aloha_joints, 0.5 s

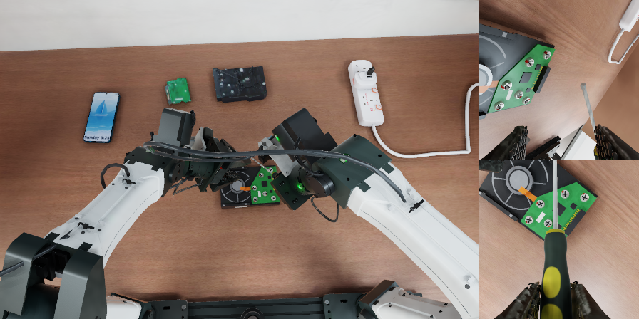R joints 33 83 70 -62 -2 -3, 252 -75 164, 19 17 -97, 60 -80 -2, 19. L joints -18 94 55 -22 44 -61, 307 24 121, 12 -77 -62, 45 -52 73, 48. Camera 69 25 788, 36 0 -93, -4 -100 -1
[-0.322, 1.649, 0.963, -0.377, 0.767, -1.057, 0.52, 0.583, 1.457, 1.229, -1.084, -0.043, -0.060, 0.21]

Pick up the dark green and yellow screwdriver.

[-0.315, 1.528, 0.863, -0.217, 0.772, -1.414, 0.51, 0.641, 1.516, 1.295, -1.071, -0.003, 0.013, 0.00]
